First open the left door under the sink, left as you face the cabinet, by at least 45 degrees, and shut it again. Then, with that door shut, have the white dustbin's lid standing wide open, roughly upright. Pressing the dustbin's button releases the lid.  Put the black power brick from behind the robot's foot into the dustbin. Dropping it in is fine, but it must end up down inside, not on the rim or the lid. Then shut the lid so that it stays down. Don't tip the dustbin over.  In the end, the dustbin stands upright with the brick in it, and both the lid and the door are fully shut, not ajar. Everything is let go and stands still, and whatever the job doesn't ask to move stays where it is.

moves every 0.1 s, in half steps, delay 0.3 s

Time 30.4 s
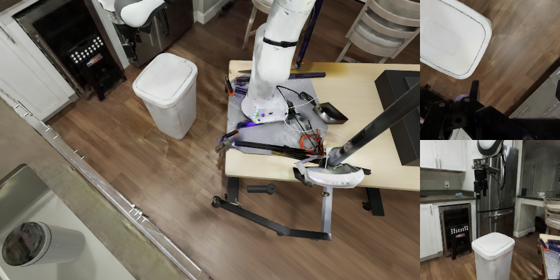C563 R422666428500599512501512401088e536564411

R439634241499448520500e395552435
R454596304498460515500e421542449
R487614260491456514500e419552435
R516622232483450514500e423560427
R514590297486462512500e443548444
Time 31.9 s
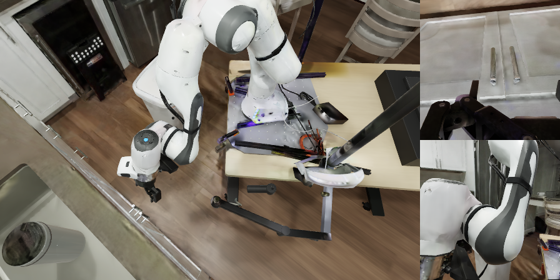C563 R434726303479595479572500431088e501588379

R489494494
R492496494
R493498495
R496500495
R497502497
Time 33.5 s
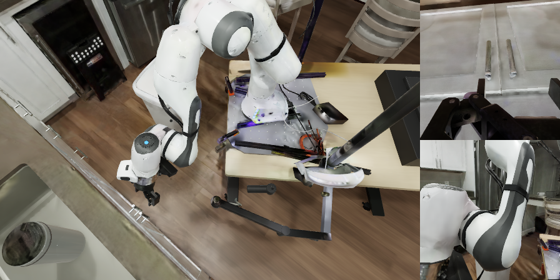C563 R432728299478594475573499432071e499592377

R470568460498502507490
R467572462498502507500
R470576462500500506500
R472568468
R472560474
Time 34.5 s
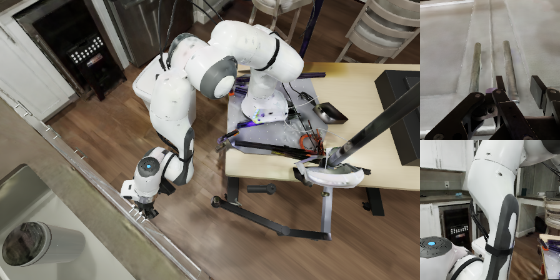C563 R427753288476593472572498431036e491614365

R492502497
R493500498501500504464
R493500498503500503464
R494500500503500503467
R496500498503500503477
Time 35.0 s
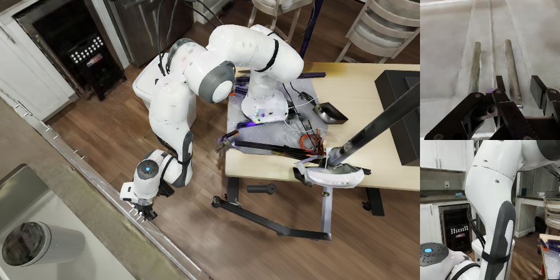C563 R426755287476593472572498431035e490617364

R502498496501500502487
R502498496501500502487
R502498496501500502487
R502498496
R502498496
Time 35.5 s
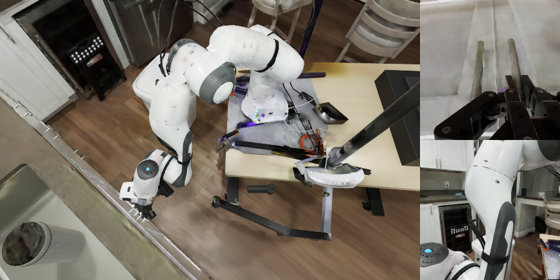C563 R425755287475593473573499431014e491617364

R502498496
R502498496
R512498505501504502490
R520498514501508502490
R541498535500516500490
R564498555502524499490
R564498555503520497490
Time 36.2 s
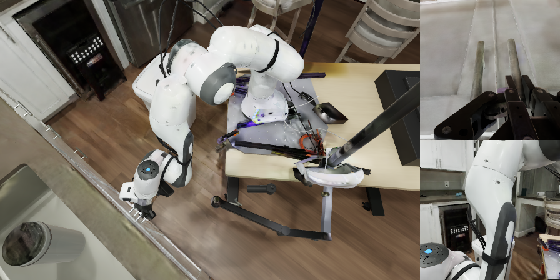C563 R425755287474593473572500431014e492617363

R579498564505524496490
R589498569503526495490
R600498575503530495490
R610498574503532495490
R615498575503532495490
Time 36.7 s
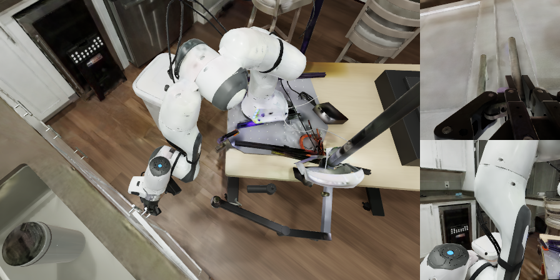C563 R430755293469592475564500423014e499613357

R620498571503532495490
R597498553503524495490
R597498548503524495490
R602498547503526495490
R614498549502528493490
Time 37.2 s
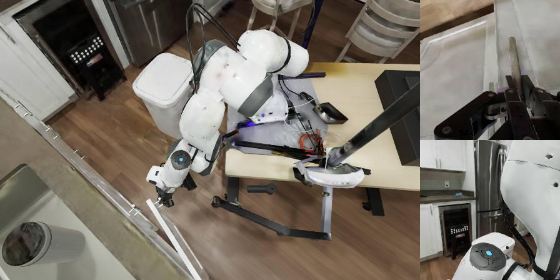C563 R444755304465592480550500413014e513608348

R595498539503522495490
R601498537502522496490
R607498534502524496490
R618498535500526494490
R597498527500520494490
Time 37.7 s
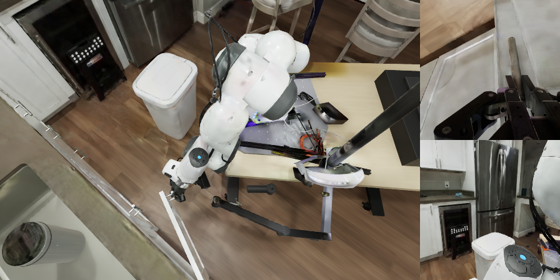C563 R457755310463592486536500407014e526605343

R599498522500520494490
R605498520502522496490
R616498521502526496490
R598498515502520496490
R600498511502520493490
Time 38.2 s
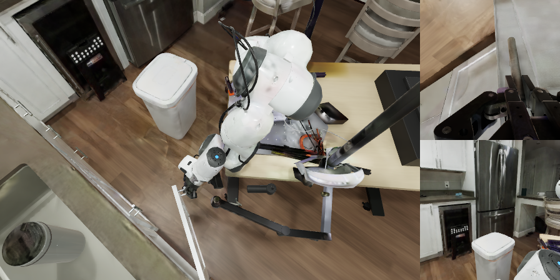C563 R470755315462592491523500403014e539604341

R593498506502520493490
R592498505502520493490
R588498503502518493490
R578498501502516493490
R562498499502512493490
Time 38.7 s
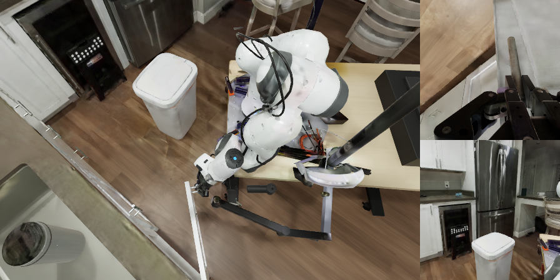C563 R484755318460592496510500400014e553603340

R553496497502510493490
R547496496502508493490
R546496495502508493490
R546496495502508493490
R546496495502508493490
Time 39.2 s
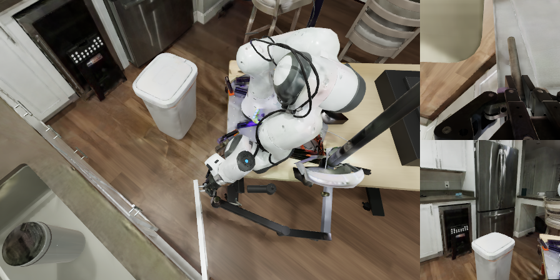C563 R492755319460592499501500400014e562602341

R546496495502508493490
R541496496502506493490
R534496494502504493490
R529496493502502493490
R526496493502502493490
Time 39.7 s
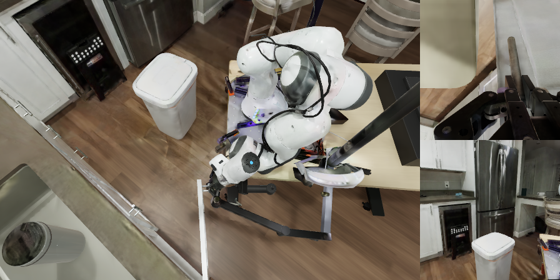C563 R496755319460592501497500400014e566602342

R524496495502502493490
R524496495502502493490
R524496495502502493490
R524496495502502493490
R524496495502502493490
R524496495502502493490
R524496495502502493490
R524496495502502493490
R524496495502502493490
R524496495502502493490
R498498494502494493490
R468500494502486493490
R440500492502476493490
R416500489500470494490
R407500485500468494490
R406500481500468494490
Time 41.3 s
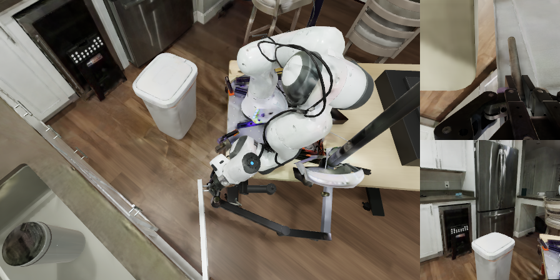C563 R495755319460592501498500400014e565602342

R409500478500468494490
R412500476500468494490
R414500471502468496490
R414500469502468496490
R417500466500466497490
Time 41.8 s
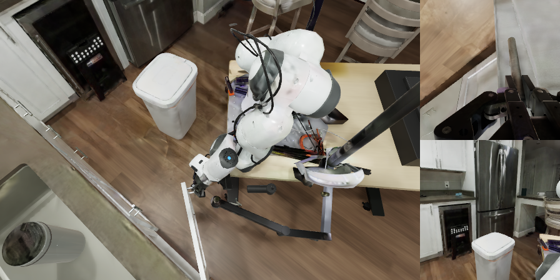C563 R477755317461592494516500401014e545603340

R416500462500466497490
R416500459500466497490
R418502457500466497490
R418502452502466499490
R420502448503466497490
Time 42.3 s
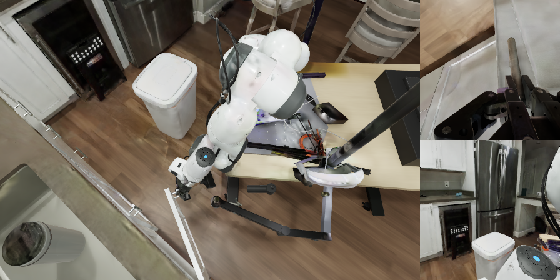C563 R460755312464592487534500406014e527604343

R421502446503468497490
R422502441503468497490
R422502438503468497490
R434502446503472497490
R440502446503472497490
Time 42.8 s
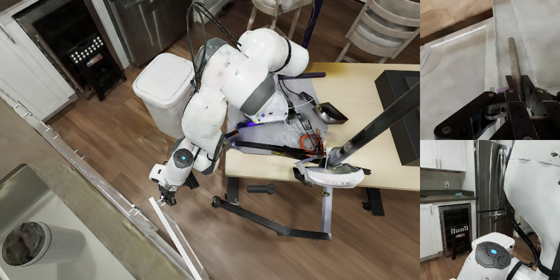C563 R444755303467592480551499414014e511607350

R444502445503474497490
R452502451503476497490
R459502456502478499490
R468502464502482499490
R475502469503486500490
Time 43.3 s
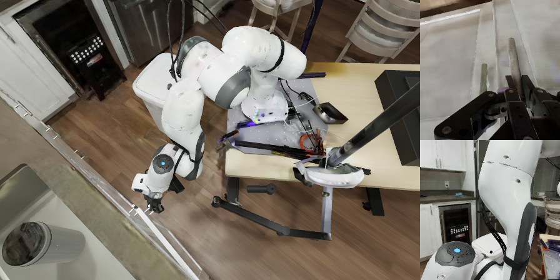C563 R432755294471592475564499423014e499612357

R482502476504488499490
R486504478503490497490
R490504482503490497490
R493504485503492497490
R496504490503494497522
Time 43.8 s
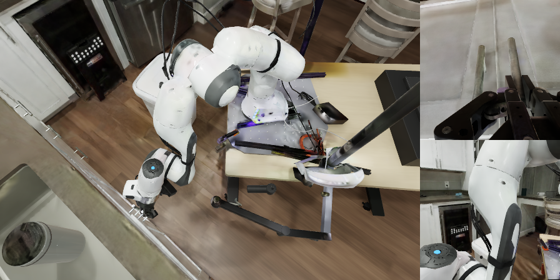C563 R426755288472592473570500429014e493616361

R499504493503494497522
R499504493503494497521
R500504497503496497512
R500504503
R500502506
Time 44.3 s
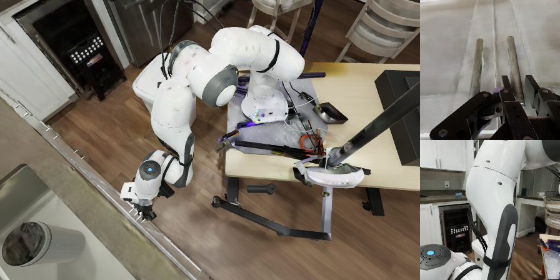C563 R425755286473592472572500430028e492617362

R500502506
R498500504
hold
hold
hold
